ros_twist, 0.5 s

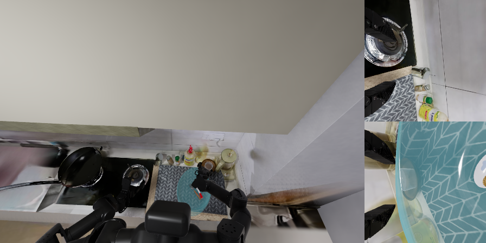R 583 -259 100, 65 -30 -70, 54 83 14, 86. L 403 278 219, 81 -14 -57, -17 -98 0, 87. Camera -42 -32 1411, 65 0 -76, 4 -100 3

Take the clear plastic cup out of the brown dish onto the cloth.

right_twist: {linear: {x: 0.067, y: -0.047, z: -0.085}, angular: {x: -0.03, y: -0.05, z: 0.03}}
right_gripper: {position: 0.086}
left_twist: {linear: {x: 0.000, y: 0.000, z: 0.000}, angular: {x: 0.00, y: 0.00, z: 0.00}}
left_gripper: {position: 0.087}
